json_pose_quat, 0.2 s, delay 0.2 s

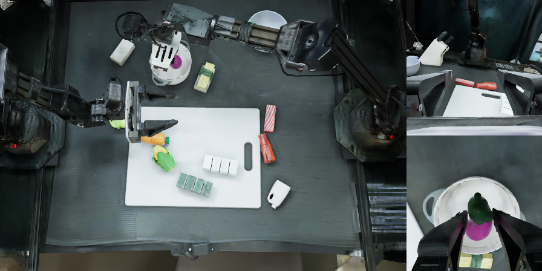R 194 86 67, 5 18 -98, 97 -26 0, 29. L 13 60 162, 3 -100 7, -99 -2 17, 60. Camera -281 -12 1048, 25 0 -97, -2 -100 -1
{"right": {"position": [0.194, 0.086, 0.067], "rotation": [0.055, -0.790, -0.606, -0.074], "gripper": 0.029}, "left": {"position": [0.013, 0.060, 0.162], "rotation": [0.553, 0.528, -0.430, 0.480], "gripper": 0.060}}

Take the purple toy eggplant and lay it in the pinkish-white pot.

{"right": {"position": [0.191, 0.081, 0.038], "rotation": [0.043, -0.791, -0.607, -0.058], "gripper": 0.016}, "left": {"position": [0.013, 0.060, 0.161], "gripper": 0.061}}
